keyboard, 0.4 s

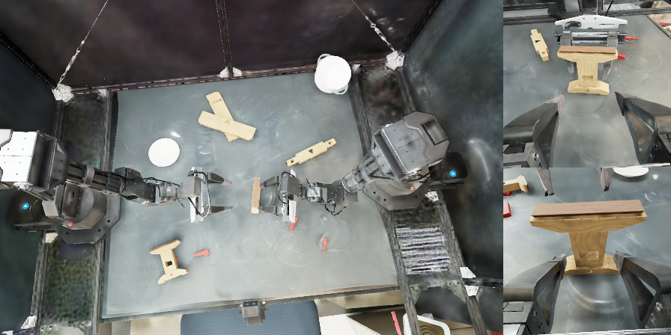R 9 886 200, -94 35 5, 6 2 100, 56. L -79 844 197, 94 34 6, 6 0 -100, 63. Camera 923, -1 95 31, 100 2 0

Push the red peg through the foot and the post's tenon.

R> d14 r6 s1 L> d11 r3 w3 e3 x7
